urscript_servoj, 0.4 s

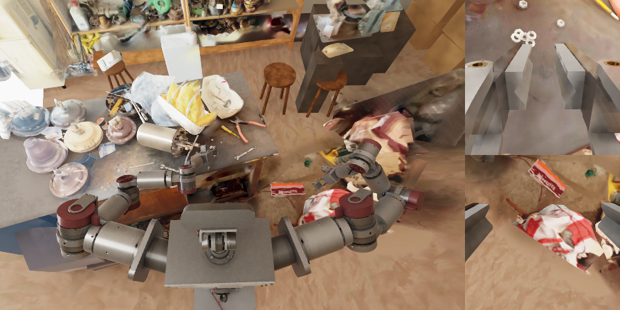R joints 136 -26 -87 -123 85 131 13, 310 -474 137, 29 -2 -96, 62 -76 21, 82. L joints 35 90 -14 -79 -10 74 -100, 522 50 51, 66 -26 -71, -3 -95 32, 18. Camera -152 -17 1213, 48 -3 -87, -3 -100 2
servoj([2.3675, -0.4597, -1.5268, -2.1516, 1.4820, 2.2845, 0.2285]) # right
rq_move(3) # right
servoj([0.6124, 1.5686, -0.2525, -1.3764, -0.1826, 1.2977, -1.7426]) # left
rq_move(198) # left

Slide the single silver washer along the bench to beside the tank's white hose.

servoj([0.6501, 1.5957, -0.2958, -1.3508, -0.1269, 1.3943, -1.8933]) # left
rq_move(197) # left
